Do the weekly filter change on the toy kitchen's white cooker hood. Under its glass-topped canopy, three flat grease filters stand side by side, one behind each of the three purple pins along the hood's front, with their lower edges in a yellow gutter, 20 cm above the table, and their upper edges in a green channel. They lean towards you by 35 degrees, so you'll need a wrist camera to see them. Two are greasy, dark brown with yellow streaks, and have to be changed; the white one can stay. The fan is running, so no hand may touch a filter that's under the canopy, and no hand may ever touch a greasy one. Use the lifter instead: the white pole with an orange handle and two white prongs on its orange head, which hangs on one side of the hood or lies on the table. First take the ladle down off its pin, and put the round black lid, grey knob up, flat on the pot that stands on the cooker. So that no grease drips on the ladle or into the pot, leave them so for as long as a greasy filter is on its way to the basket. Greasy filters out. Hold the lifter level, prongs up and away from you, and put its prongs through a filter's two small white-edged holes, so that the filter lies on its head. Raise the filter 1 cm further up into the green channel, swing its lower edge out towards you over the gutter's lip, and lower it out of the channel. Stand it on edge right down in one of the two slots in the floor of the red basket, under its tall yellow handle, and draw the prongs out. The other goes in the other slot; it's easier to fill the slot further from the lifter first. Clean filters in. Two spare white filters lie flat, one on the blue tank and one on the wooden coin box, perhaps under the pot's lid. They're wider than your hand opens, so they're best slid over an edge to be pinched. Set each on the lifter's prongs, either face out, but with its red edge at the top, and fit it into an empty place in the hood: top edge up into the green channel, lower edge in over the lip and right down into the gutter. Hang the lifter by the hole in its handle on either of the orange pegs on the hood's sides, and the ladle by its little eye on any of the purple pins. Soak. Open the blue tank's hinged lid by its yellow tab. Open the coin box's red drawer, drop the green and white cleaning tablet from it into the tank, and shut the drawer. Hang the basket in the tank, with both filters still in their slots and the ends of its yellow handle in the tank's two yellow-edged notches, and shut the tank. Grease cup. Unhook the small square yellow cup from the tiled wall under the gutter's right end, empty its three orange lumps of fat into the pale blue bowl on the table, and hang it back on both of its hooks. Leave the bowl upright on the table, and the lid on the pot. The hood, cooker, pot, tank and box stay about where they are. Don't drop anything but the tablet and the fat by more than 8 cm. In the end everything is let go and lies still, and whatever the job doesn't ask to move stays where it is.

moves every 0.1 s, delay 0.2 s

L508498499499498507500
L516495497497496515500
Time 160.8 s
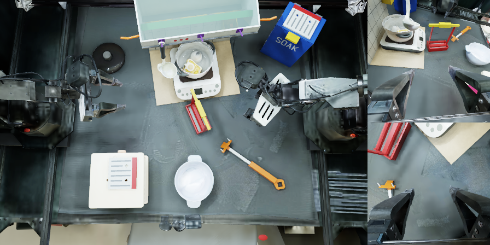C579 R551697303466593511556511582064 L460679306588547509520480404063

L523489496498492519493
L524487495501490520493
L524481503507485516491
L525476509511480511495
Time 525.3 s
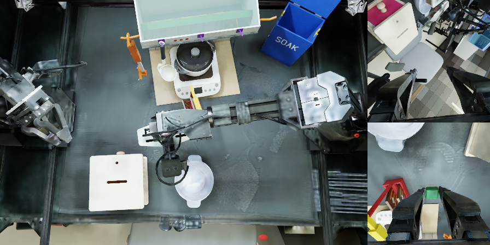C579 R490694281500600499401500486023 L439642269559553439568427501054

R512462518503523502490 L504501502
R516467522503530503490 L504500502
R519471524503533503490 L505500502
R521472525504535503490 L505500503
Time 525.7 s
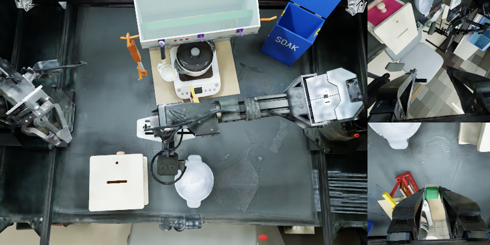C579 R493684283500600502400500506023 L439642269559553439568427501054

R523472523504534503490 L504500502
R526473524504534503490 L505501502
R528473525505535503490 L505501502
R531474526505535503490 L505500502
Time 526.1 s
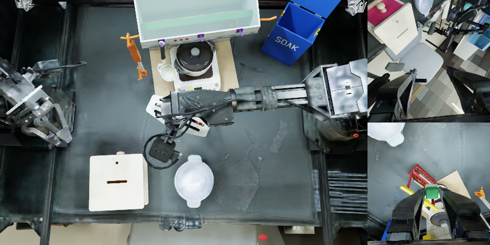C579 R502677291500600506415497552023 L439642269559553439568427501054

R533474526505534503490 L504501502
R536474527505534503490 L504501502
R538475528506534503490 L504500502
R540475528506534504490 L504501502
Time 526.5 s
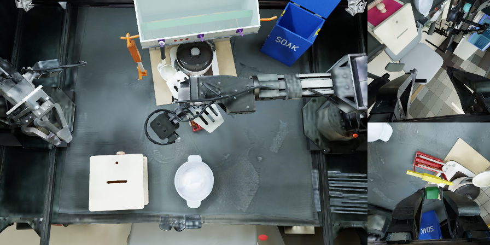C579 R511671298502599511441492580023 L439642269559553440568426501054

R542476529506534504490 L504500502
R544477530506534505490 L504501502
R546478530507535505490 L504500502
R548480531507535505490 L504500502
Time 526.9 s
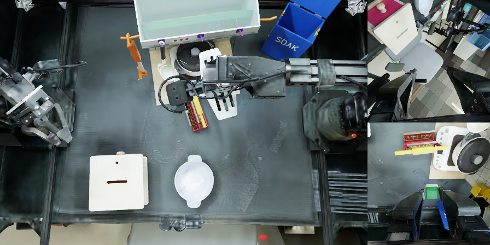C579 R527663307505599516485484598023 L439642269559553440568426501054

R548481532507534505490 L504500503
R549484533507534506490 L504500502
R549487534508534506490 L505500502
R548490535508534507490 L505501502
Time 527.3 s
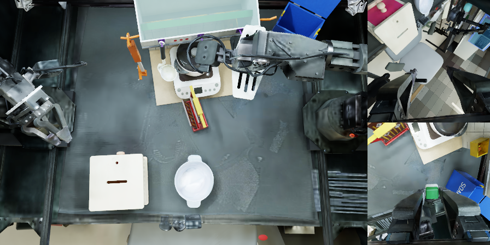C579 R543656317507597521529478593023 L439642269559554439568427501054

R547492536508534508490 L505500503
R547494538509534509490 L505501502
R546497539509533509490 L504500503
R543501539510532511490 L505500502
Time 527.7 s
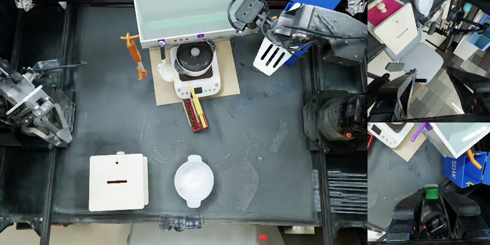C579 R560653329507596527567475570023 L439642269559553439568427501054

R542503541510532512490 L504501502
R540507544511532513490 L505501503
R538511545511531514490 L505501502
R533519547511528515490 L505500502
